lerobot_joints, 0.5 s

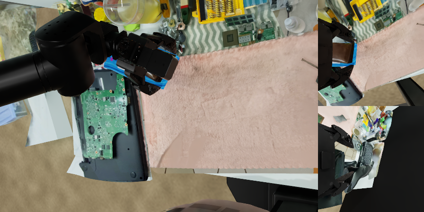R joints 3 -7 -47 -130 31 47 94, 379 -442 251, 76 32 -57, 39 -92 0, 92. L joints 80 129 41 -114 24 31 -50, 294 258 53, -28 -2 -96, -90 35 25, 87. Camera 314 -186 849, -12 51 -85, -2 -86 -51
{"right_j1.pos": 3.1, "right_j2.pos": -7.4, "right_j3.pos": -47.2, "right_j4.pos": -129.6, "right_j5.pos": 31.4, "right_j6.pos": 47.1, "right_j7.pos": 93.5, "right_grip.pos": 100, "left_j1.pos": 79.9, "left_j2.pos": 128.9, "left_j3.pos": 41.5, "left_j4.pos": -113.8, "left_j5.pos": 23.8, "left_j6.pos": 30.8, "left_j7.pos": -49.6, "left_grip.pos": 94}

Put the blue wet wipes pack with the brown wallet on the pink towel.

{"right_j1.pos": 3.1, "right_j2.pos": -7.4, "right_j3.pos": -47.2, "right_j4.pos": -129.6, "right_j5.pos": 31.4, "right_j6.pos": 47.1, "right_j7.pos": 93.5, "right_grip.pos": 100, "left_j1.pos": 92.3, "left_j2.pos": 136.4, "left_j3.pos": 57.3, "left_j4.pos": -127.3, "left_j5.pos": 41.0, "left_j6.pos": 58.1, "left_j7.pos": -24.4, "left_grip.pos": 50}
